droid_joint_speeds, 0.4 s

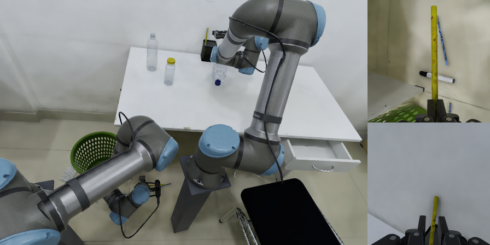R joints -115 -128 -103 23 129 -15, 686 -578 912, 90 28 -34, 28 -96 -6, 17. L joints -151 -189 -105 46 111 41, 184 -105 271, 47 -15 -87, -87 12 -49, 6. Camera -332 0 1478, 58 -29 -76, -28 -95 15

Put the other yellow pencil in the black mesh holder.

[0.00, 0.00, 0.00, 0.00, 0.00, 0.00, 0.80, 0.00, 0.96, -0.71, 0.08, 0.07, 0.14, 1.00]
